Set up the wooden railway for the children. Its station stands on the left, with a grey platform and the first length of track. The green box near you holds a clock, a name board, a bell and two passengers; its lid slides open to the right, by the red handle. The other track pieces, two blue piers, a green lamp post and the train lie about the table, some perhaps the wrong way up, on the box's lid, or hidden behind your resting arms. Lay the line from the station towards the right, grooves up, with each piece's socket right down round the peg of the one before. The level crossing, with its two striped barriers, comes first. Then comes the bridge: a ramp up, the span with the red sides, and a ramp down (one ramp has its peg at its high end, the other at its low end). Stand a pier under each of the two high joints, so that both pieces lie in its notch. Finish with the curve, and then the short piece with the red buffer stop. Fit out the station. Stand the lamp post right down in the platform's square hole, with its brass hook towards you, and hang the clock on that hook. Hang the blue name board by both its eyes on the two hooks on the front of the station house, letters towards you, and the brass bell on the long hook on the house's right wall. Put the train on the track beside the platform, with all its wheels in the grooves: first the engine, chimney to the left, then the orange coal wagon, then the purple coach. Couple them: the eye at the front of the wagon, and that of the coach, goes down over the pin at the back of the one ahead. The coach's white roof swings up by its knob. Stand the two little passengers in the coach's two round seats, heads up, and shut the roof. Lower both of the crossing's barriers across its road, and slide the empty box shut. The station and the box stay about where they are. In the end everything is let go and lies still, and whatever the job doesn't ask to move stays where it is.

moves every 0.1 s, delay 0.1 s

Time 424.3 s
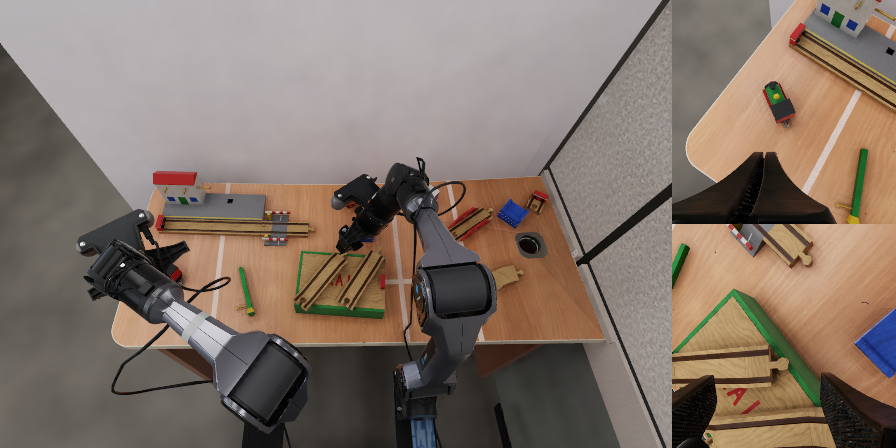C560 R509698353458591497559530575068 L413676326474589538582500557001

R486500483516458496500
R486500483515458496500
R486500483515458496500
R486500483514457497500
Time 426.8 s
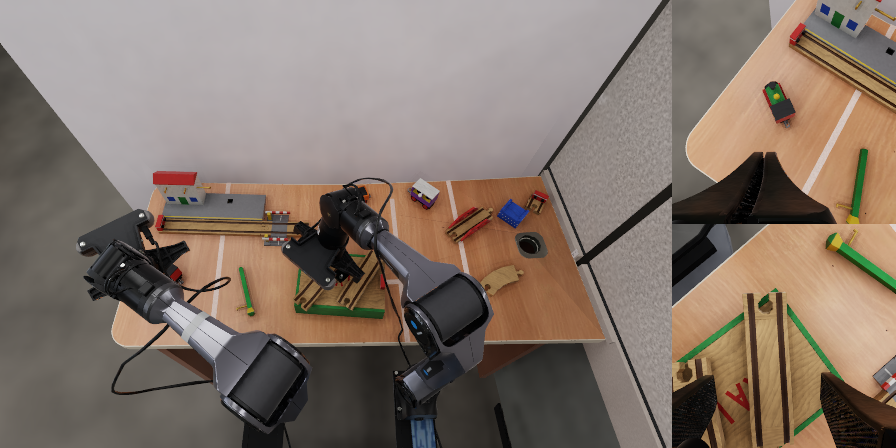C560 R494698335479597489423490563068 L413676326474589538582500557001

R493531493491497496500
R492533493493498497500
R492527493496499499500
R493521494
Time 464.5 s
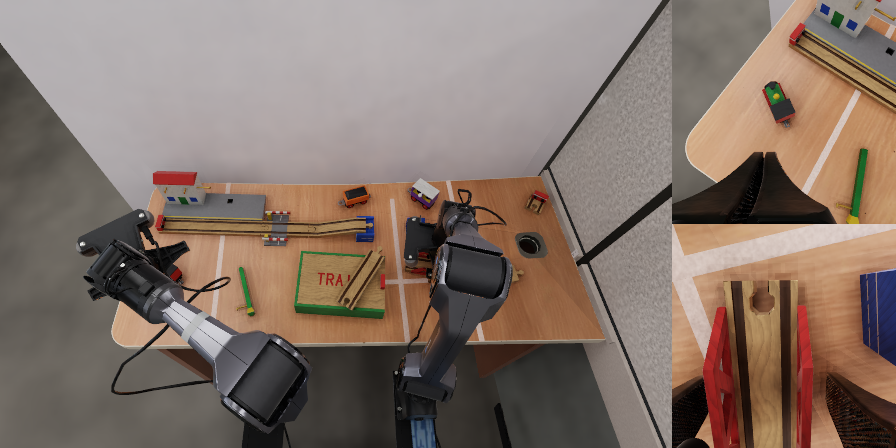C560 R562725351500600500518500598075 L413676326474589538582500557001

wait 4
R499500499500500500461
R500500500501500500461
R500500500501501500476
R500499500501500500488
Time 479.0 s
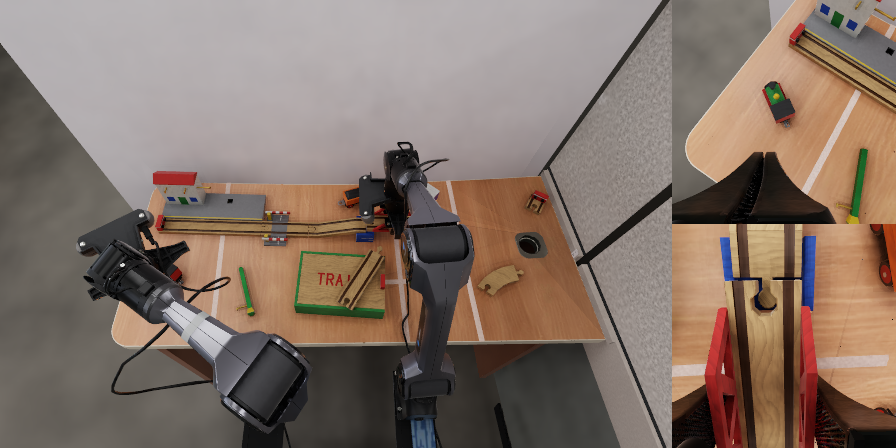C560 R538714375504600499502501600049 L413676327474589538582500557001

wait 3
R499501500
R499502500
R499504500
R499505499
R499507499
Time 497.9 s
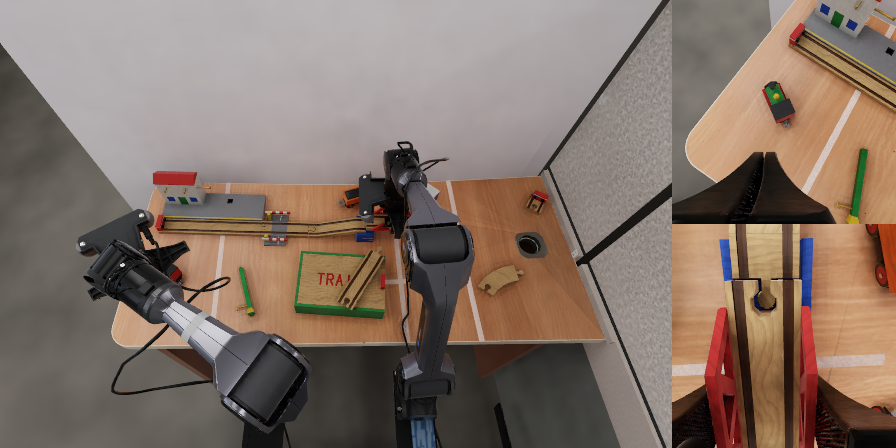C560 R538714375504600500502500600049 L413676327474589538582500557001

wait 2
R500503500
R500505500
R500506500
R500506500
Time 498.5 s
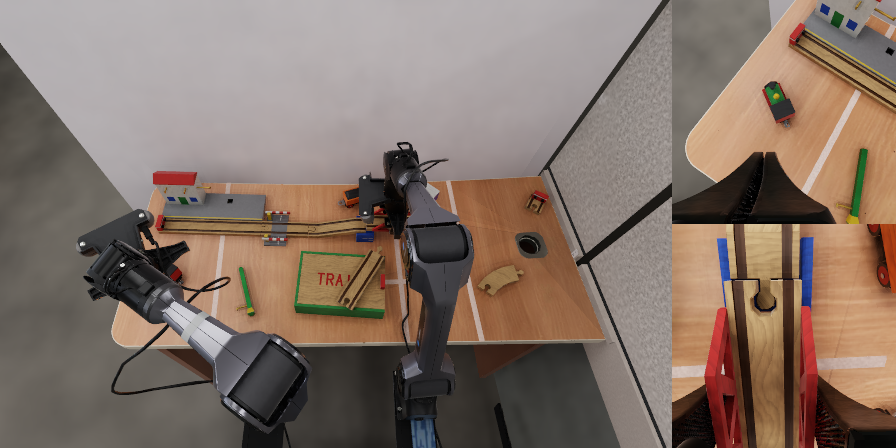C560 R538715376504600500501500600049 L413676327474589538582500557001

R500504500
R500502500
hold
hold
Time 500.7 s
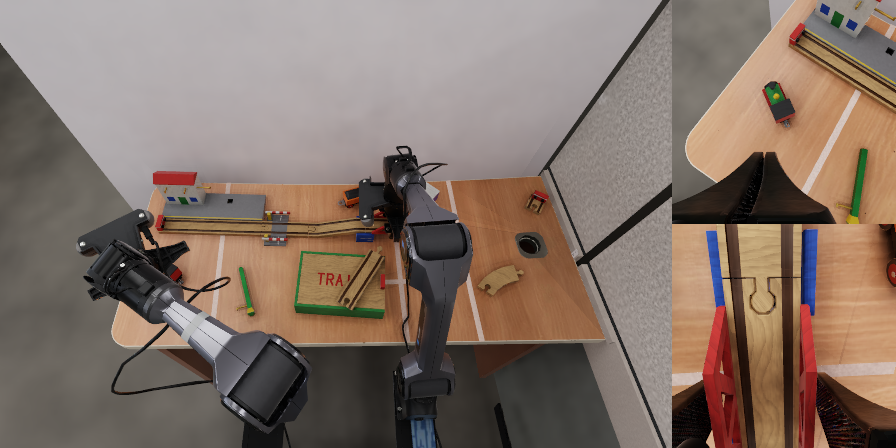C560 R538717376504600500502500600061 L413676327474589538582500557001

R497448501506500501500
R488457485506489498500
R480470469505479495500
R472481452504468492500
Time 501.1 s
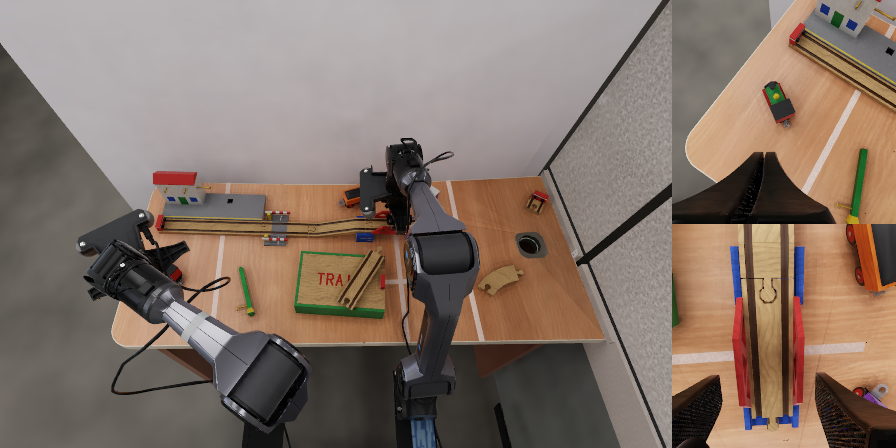C560 R537705374505600505497495600061 L413676327474589538582500557001

R468485444504462491500
R467485443505459490500
R467483444506459490500
R467484444506459490500
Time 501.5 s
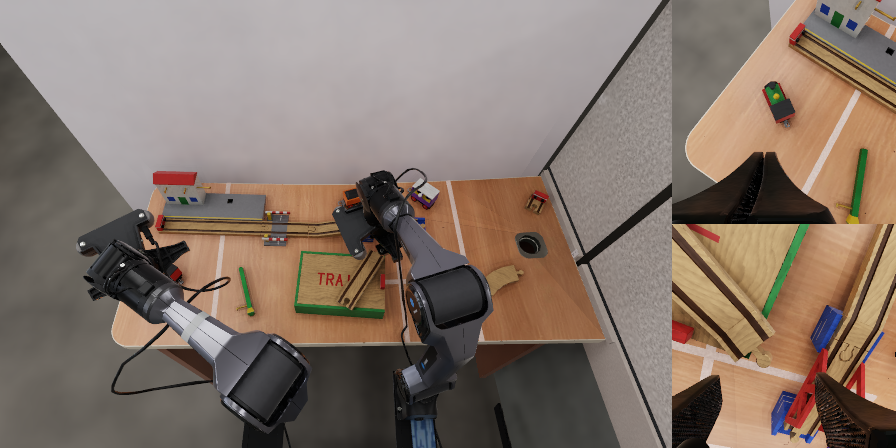C560 R526701354512599510457496590061 L413676327474589538582500557001

R467484443505459490500
R473492451504465491506
R479499459503470492506
R490501476502482495500
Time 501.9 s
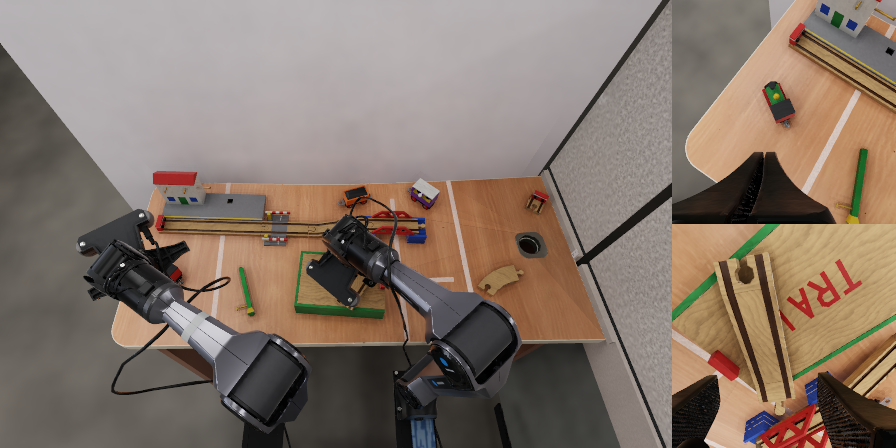C560 R514698337514597522422497562064 L413676327474589538582500557001

R497499489502492497500
R501497497
R501496499
R501496499
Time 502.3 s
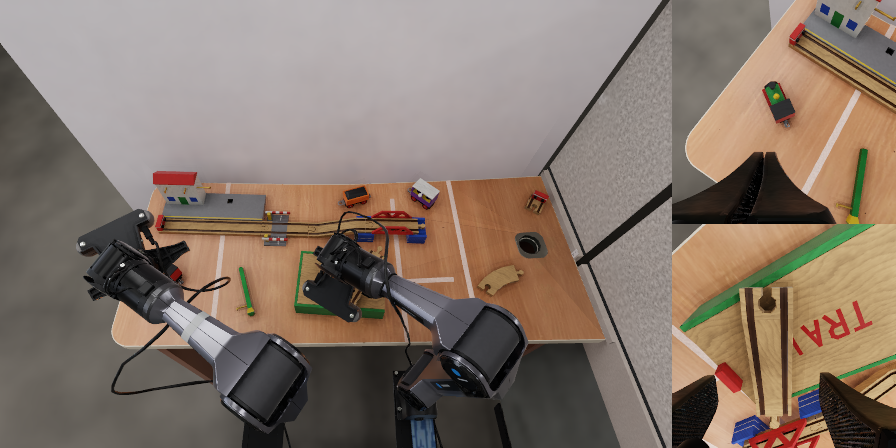C560 R513699333515596524415500553066 L413676327474589538582500557001

R500496499
R501497499
R501498499
hold
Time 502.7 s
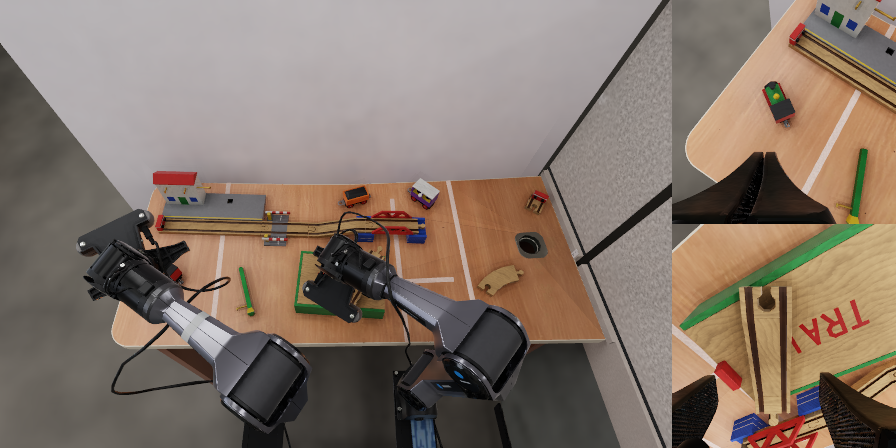C560 R513698333514596525415499553066 L413676327474589538582500557001

hold
hold
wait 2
R502511503
R503522506
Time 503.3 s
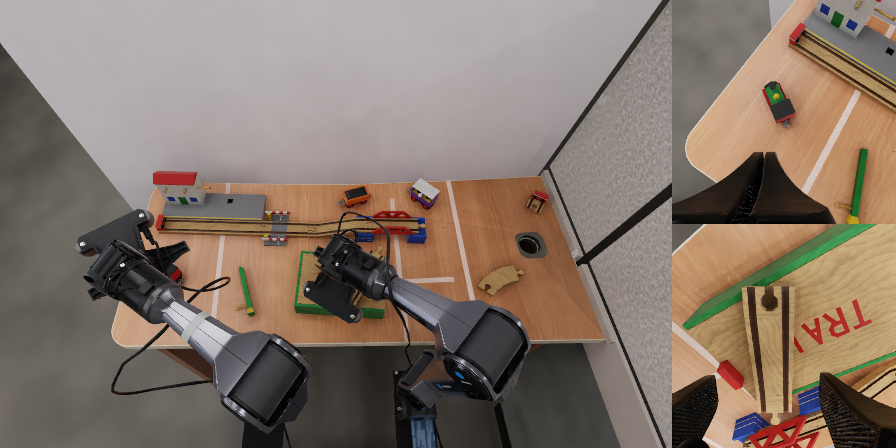C560 R513698332515596525415500553066 L413676327474589538582500557001

R504532508
R503537511
R502532510
R502525508
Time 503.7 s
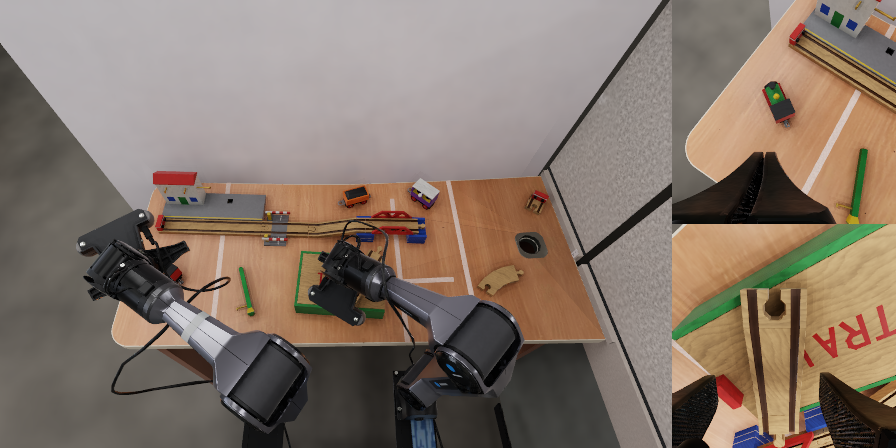C560 R515707334516596525415500553066 L413676327474589538582500557001

R500515506
R500509504
R500506502
R500505501
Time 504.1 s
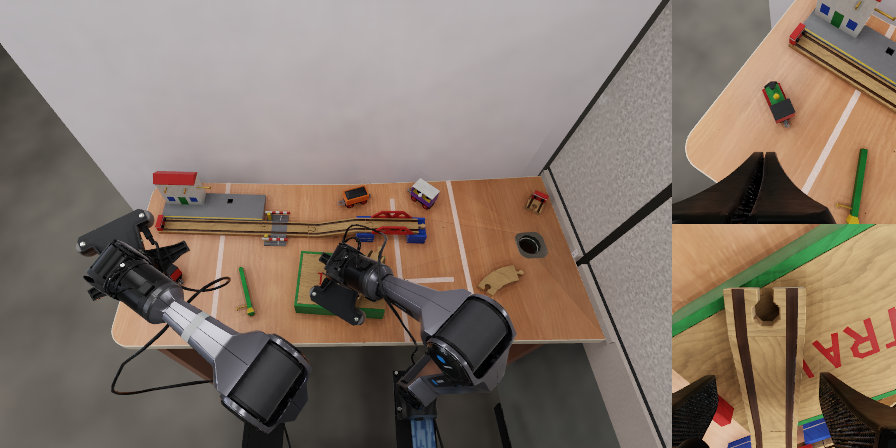C560 R515710335515596526415499552066 L413676327474589538582500557001

R500505501
R500505501
R500504501
R500502500
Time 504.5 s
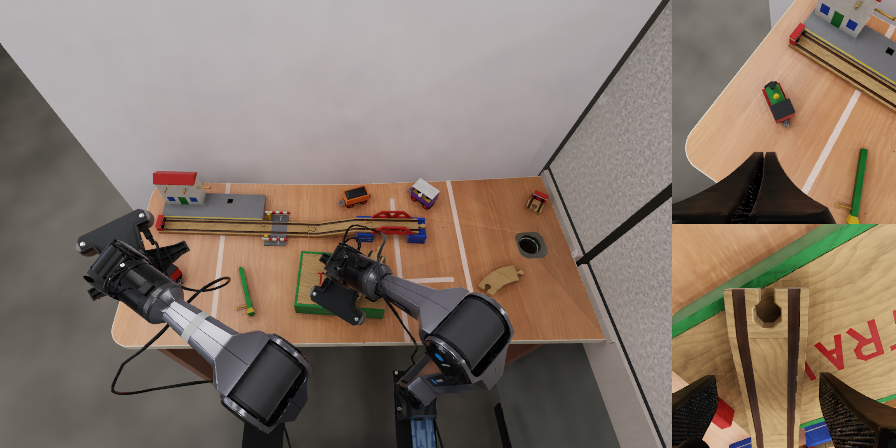C560 R516711335515596525415500553066 L413676327474589538582500557001

R500501500499500500461
R500501500499500500461
R500500500500500500476
R499500500500500501488
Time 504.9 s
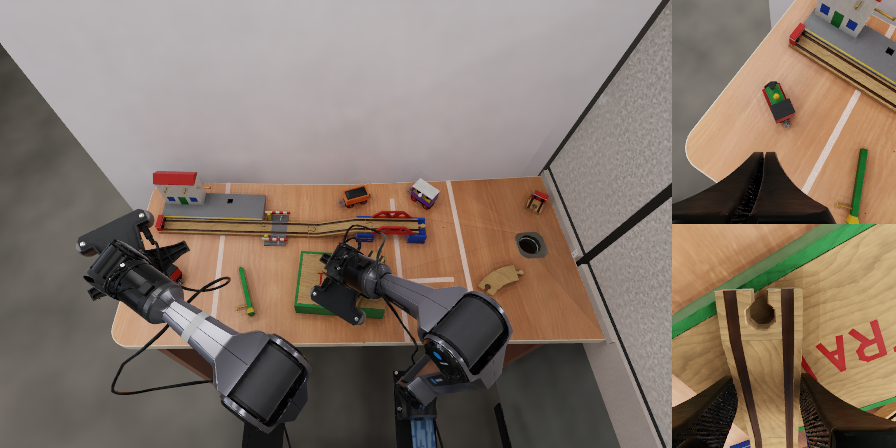C560 R516712335516596524415500553040 L413676327474589538582500557001

R499500500500500501489
R499500500500500500489
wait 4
R506489504499503501490
R513477509499506502490
R528479521499514504490
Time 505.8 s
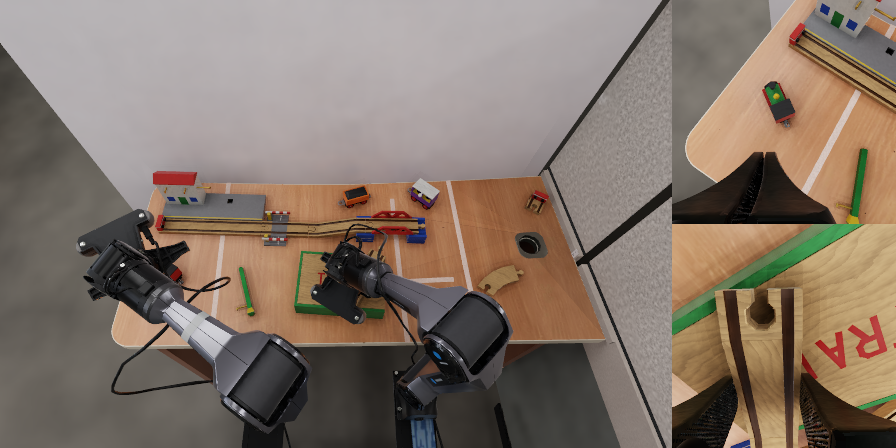C560 R517711336515596524416500555040 L413676327474589538582500557001

R542484529498520505490
R550490534498524505490
R552493535497524506490
R552496535497525506490
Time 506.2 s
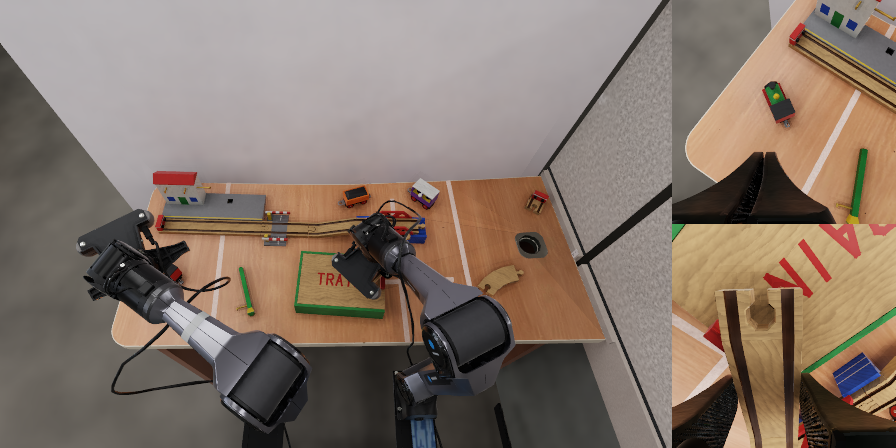C560 R530707346515597519432496573040 L413676327474589538582500557001

R552497535496525506490
R551497535496525506490
R551496535496525506490
R551497534496525506490
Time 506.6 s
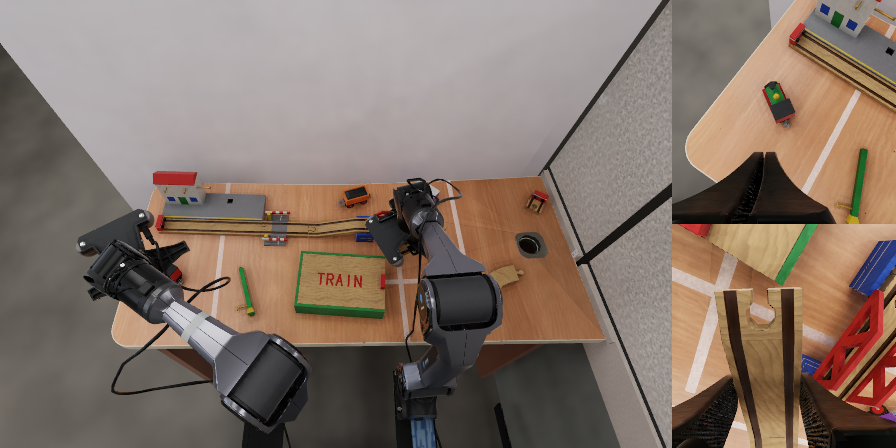C560 R548707359513599511457496590040 L413676327474589538582500557001

R551498534496525507490
R549506532497525507490
R546514530497526507490
R530521521497520505490
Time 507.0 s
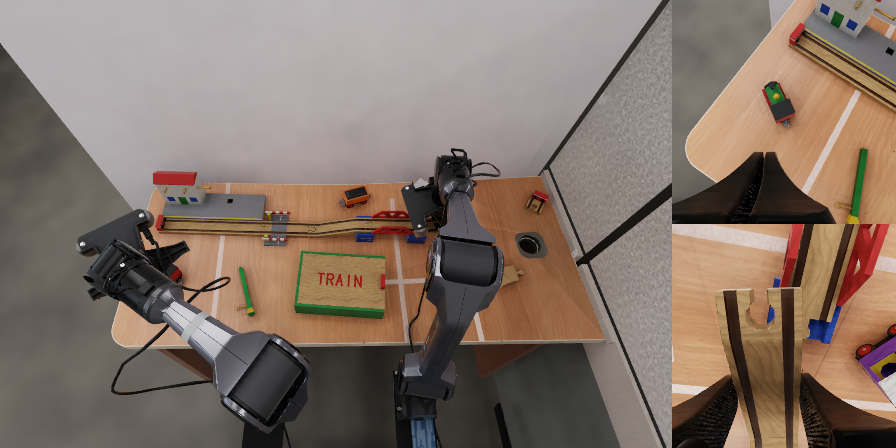C560 R566709371508600504484497599040 L413676327474589538582500557001

R515524513498514504490
R504514505499507502490
R500504504500503501490
R499497504
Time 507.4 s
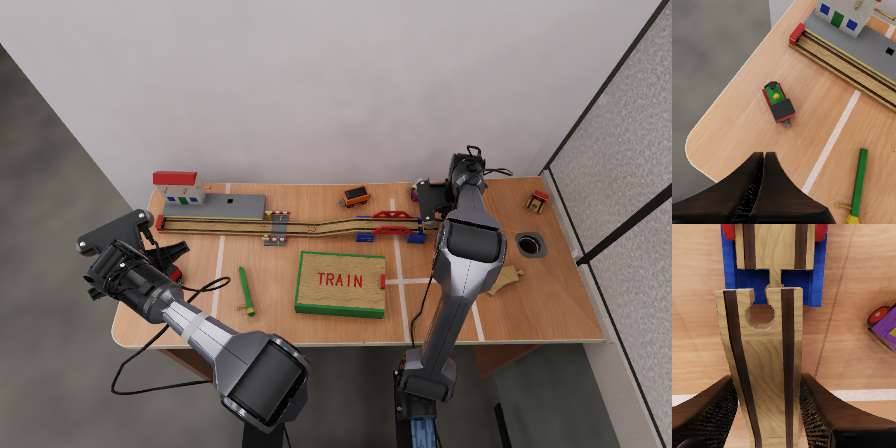C560 R571717374505600498499502600040 L413676327474589538582500557001

R499495504
R499495504
R499495504
R499496503
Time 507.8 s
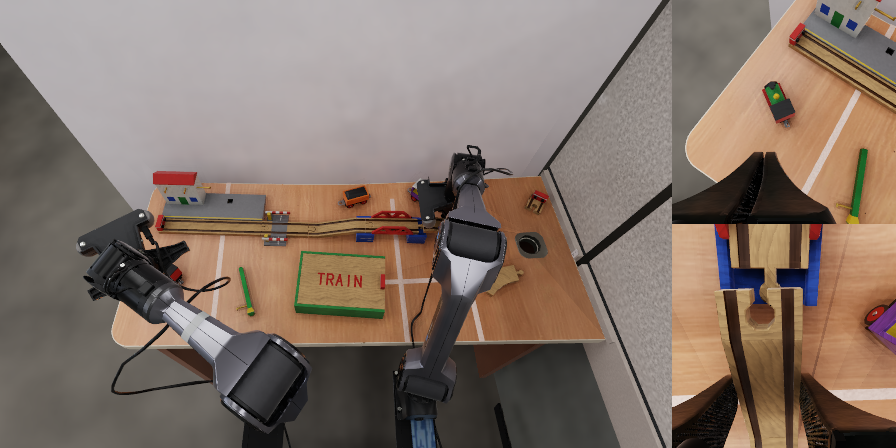C560 R572717375505600499499501600040 L413676327474589538582500557001

R499497502
R500498501
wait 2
R497498500501501500490
R494498499500503500490
R495498499
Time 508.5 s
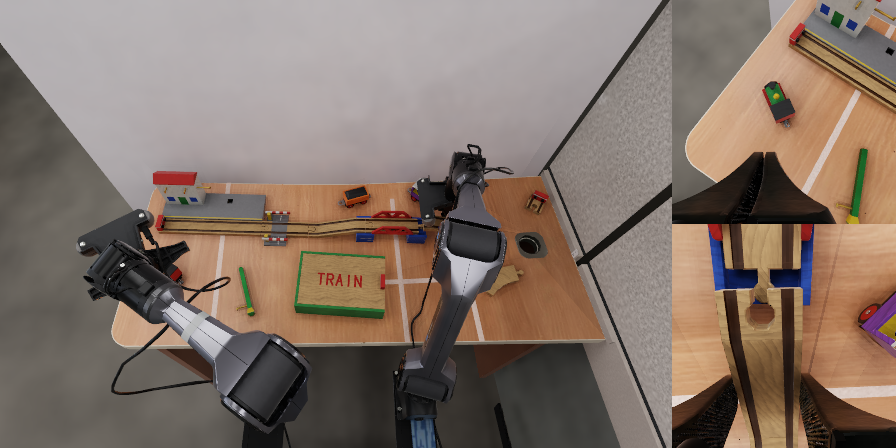C560 R571716375505600500501500600040 L413676327474589538582500557001

R495500498
R497502498
R498502497
R498502496
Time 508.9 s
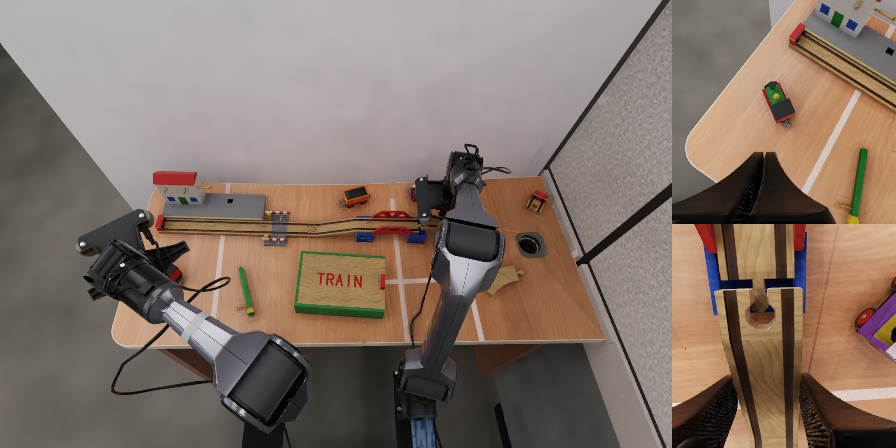C560 R570716376505600500503500600040 L413676327474589538582500557001

R499501496
R499500497
R499500497
R500500497
R500500497
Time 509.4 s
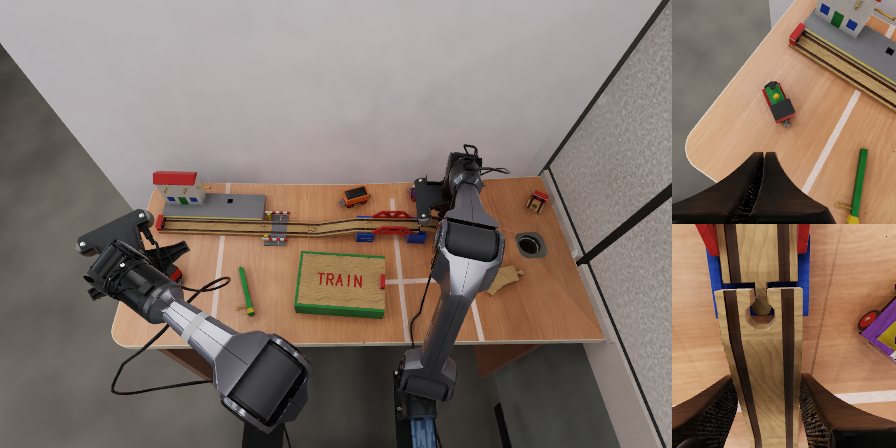C560 R570717375504600499503501600040 L413676327474589538582500557001

hold
hold
hold
hold
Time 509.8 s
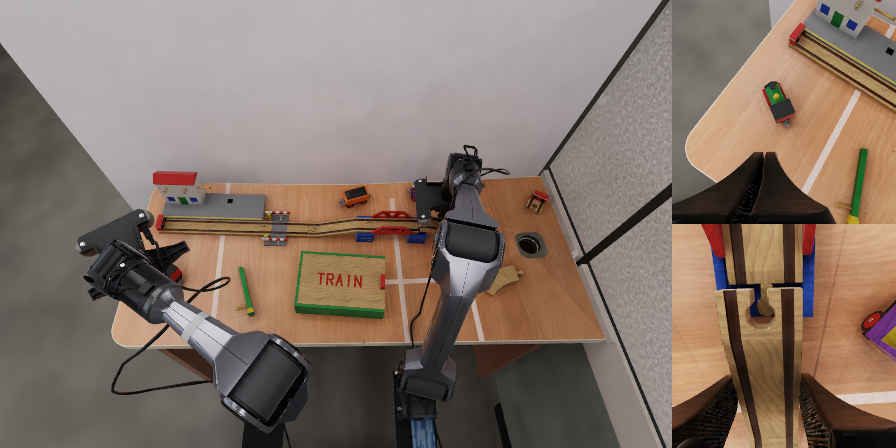C560 R570717375504600499503501600040 L413676327474589538582500557001

R500501501
R500502502
R500502502
R500502502
R500502502
R500502501
R500502501
R500502501
R500502501
R500502501
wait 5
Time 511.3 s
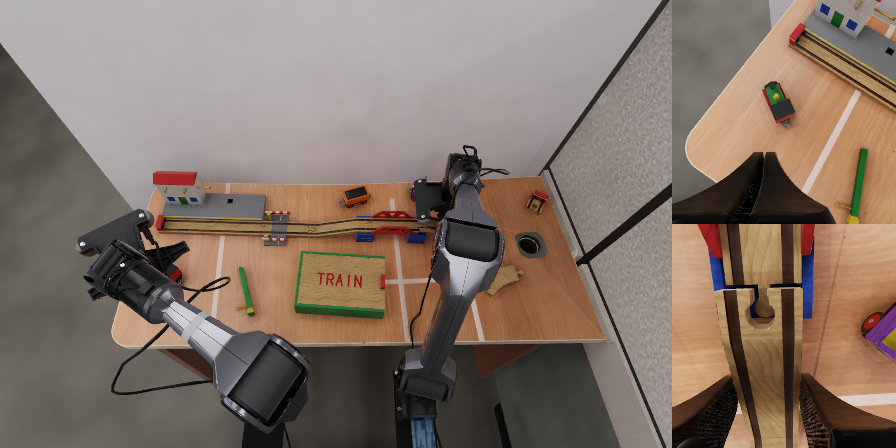C560 R570717375504600499503501600040 L413676327474589538582500557001

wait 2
R500502500
R500504500
R500505499
R499506499
R499506498
R499505496
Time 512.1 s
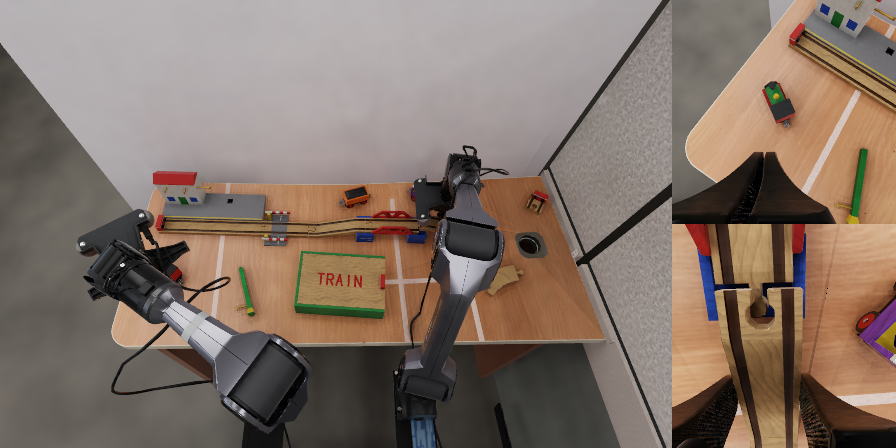C560 R570718376505600501503499600040 L413676327474589538582500557001

R499504495
R499504496
R499504496
R499504496
R499504496
R499504496
R499503496
R499503496
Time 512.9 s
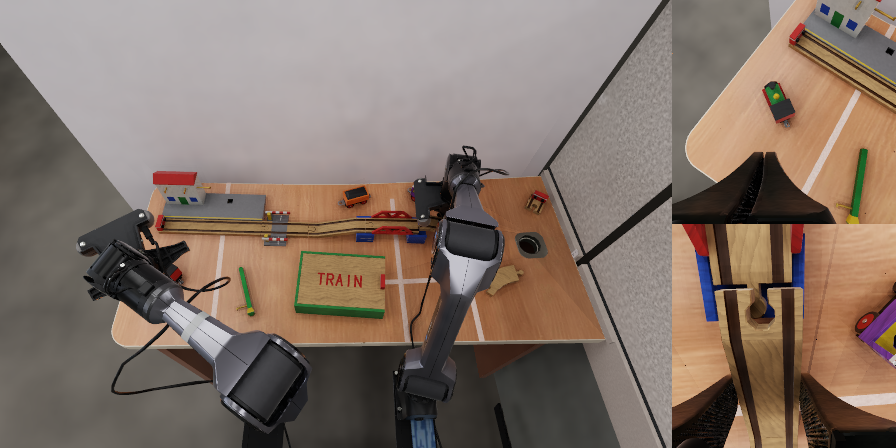C560 R570718376505600501503499600040 L413676327474589538582500557001

R499503496
R499503497
R499503497
R499502498
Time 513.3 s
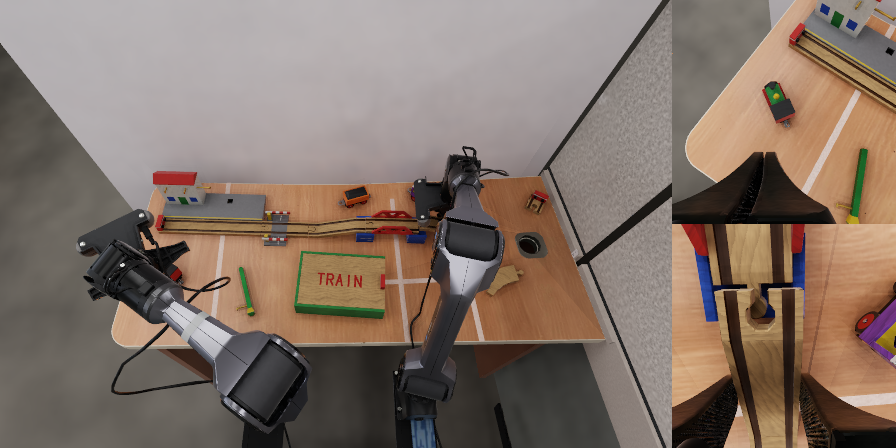C560 R570718376505600501503499600040 L413676327474589538582500557001

R500502499
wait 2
R499501498
R499501498
R499502497
R499502496
R499502496
R499502495
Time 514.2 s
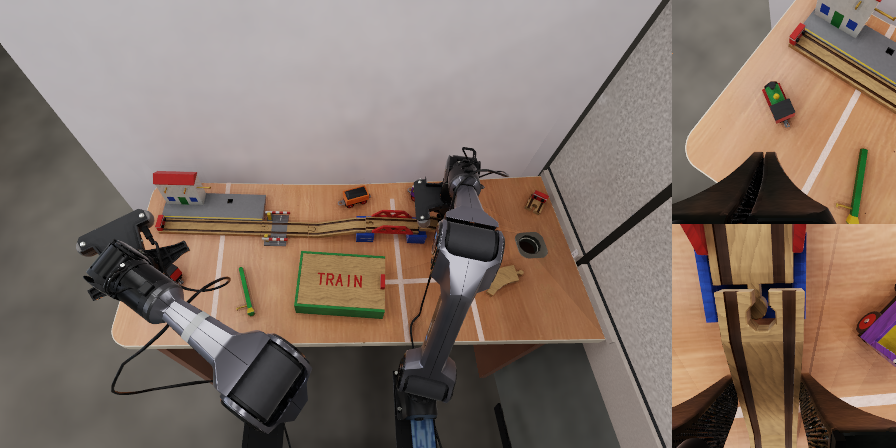C560 R570719376505600502504498600040 L413676327474589538582500557001

R498502495
R498502496
R499502496
R499502496
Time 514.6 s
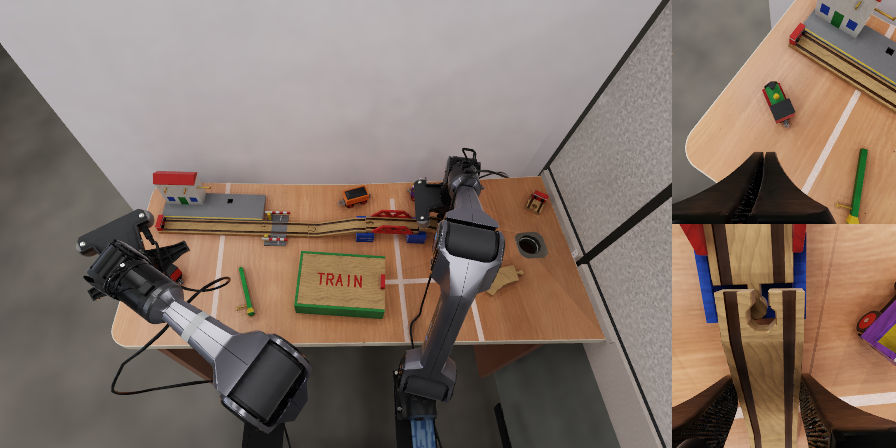C560 R570719376505600502504498600040 L413676327474589538582500557001

R499502496
R499502496
R499502496
R499502496
R499502496
R499502496
R499502496
R499502496
R499502496
R498502495
R498502494
R498503493
R498503492
R498503493
R498502494
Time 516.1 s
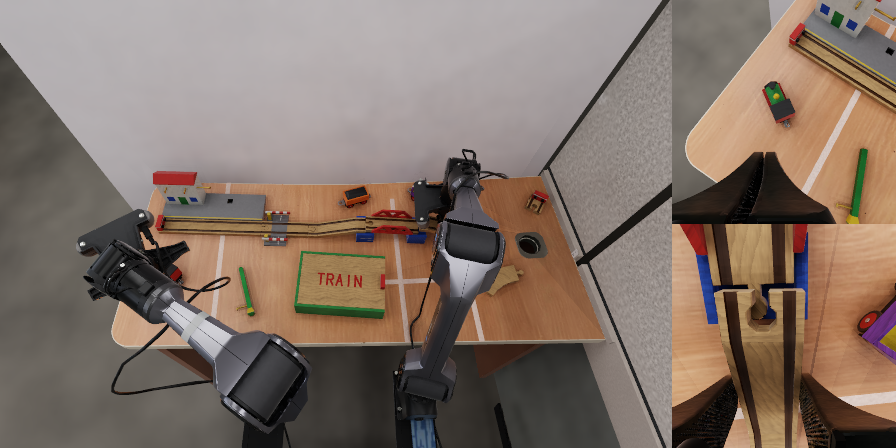C560 R570719375505600503505497600040 L413676327474589538582500557001

R498502494
R498502494
R498502494
R498502494
R498503493
R498503493
R498502494
R498502494
R498502494
R498502494
R498502494
R498497494
R498492494
R498492494
R499493496
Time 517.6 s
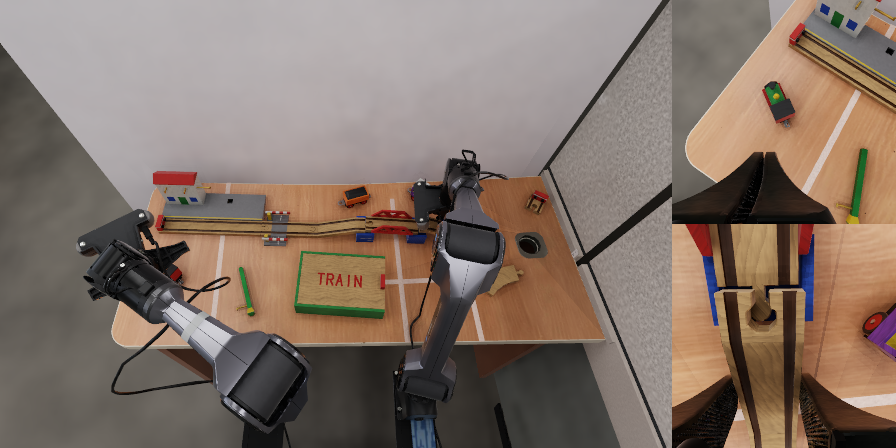C560 R569719374505600501505499600040 L413676327474589538582500557001

R501491502
R501491504
R501491504
R501491504
R501491504
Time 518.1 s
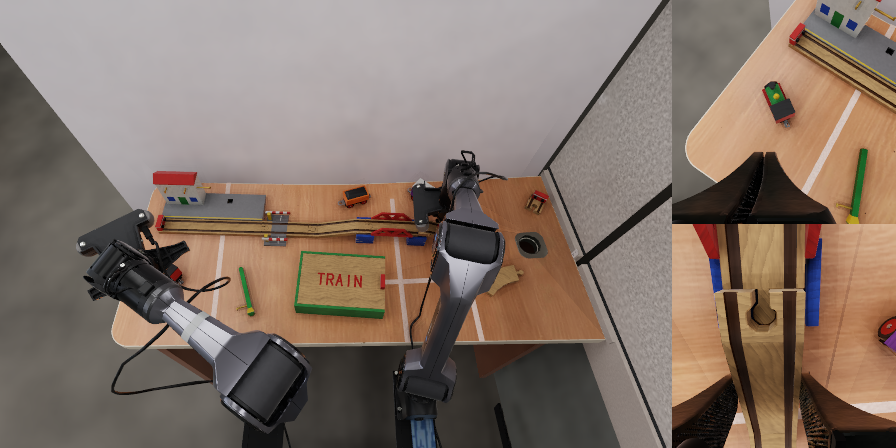C560 R569719372504600498504501600040 L413676327474589538582500557001

R501492504
R501493505
R501494505503500499490
R501495504503501499490
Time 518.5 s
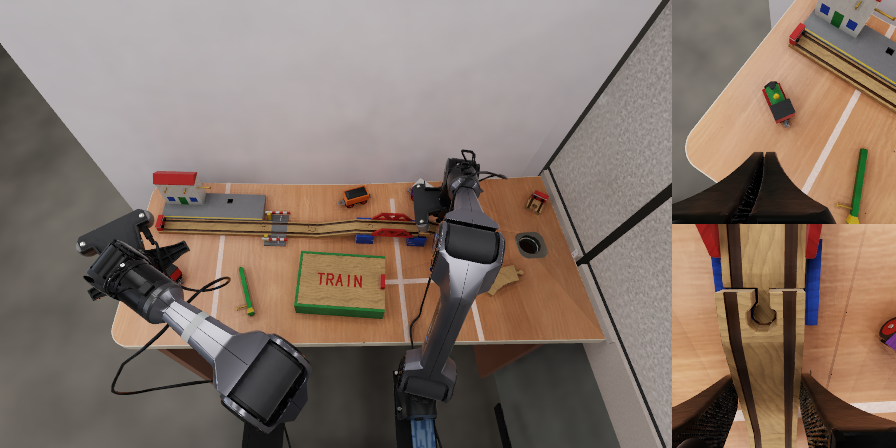C560 R569719372504600498503502600040 L413676327474589538582500557001

R501496503
R501498503
R501499502
R501500502
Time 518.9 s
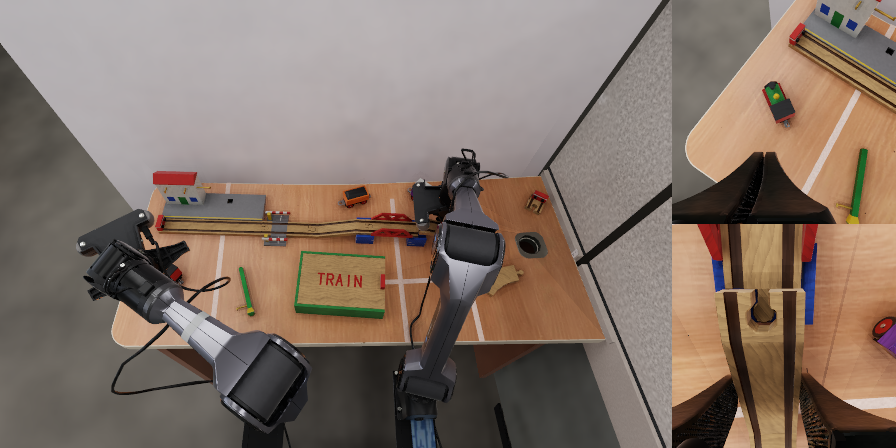C560 R569717373505600499503501600040 L413676327474589538582500557001

R501500502
R501498500500501498490
R501496499500501497490
R501494498499502496490
R502493498499502496490
